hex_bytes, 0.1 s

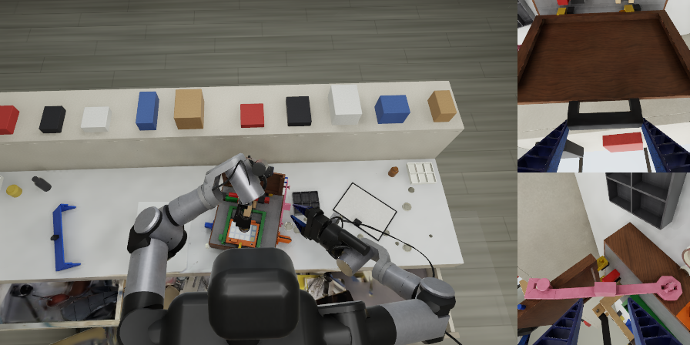R 136 1225 415, -57 45 69, -11 79 -60, 46. L -13 1065 520, 8 87 50, -98 -1 18, 76. Camera 1341, 1 91 42, 100 -1 0

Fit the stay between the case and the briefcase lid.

8028058038008008008BE800800800800800800A9F
